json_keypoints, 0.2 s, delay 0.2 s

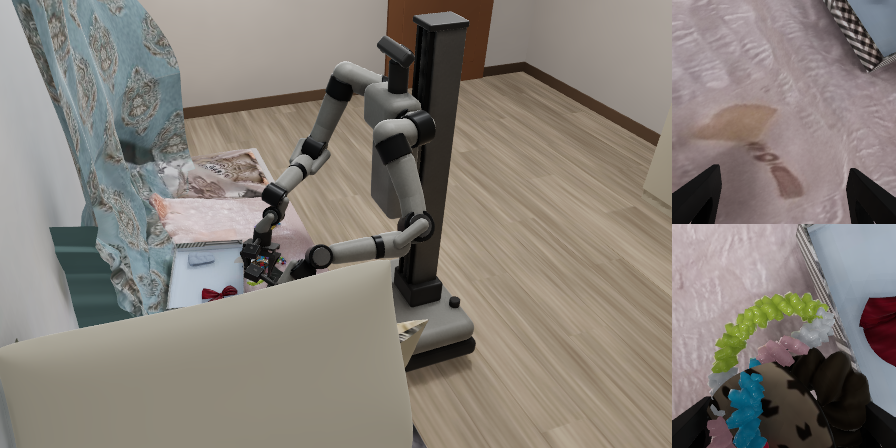R 514 86 82, 23 27 -93, 82 -57 4, 67. L 561 298 121, 49 -42 -76, -66 -75 -1, 61. Base. Camera 787 1516 1242, -29 -77 -56, -94 35 0
{"right": {"points": [485.9, 54.3, 194.2, 478.3, 111.0, 80.1, 550.0, 61.4, 84.0]}, "left": {"points": [502.4, 349.2, 213.1, 533.9, 267.9, 121.2, 587.8, 328.9, 121.7]}, "base": [0.0, 0.0, 0.000]}

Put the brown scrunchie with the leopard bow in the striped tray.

{"right": {"points": [494.7, 44.3, 190.6, 487.3, 99.0, 76.3, 557.0, 54.4, 80.5]}, "left": {"points": [502.4, 349.3, 213.1, 533.4, 267.3, 121.2, 588.5, 329.6, 121.8]}}
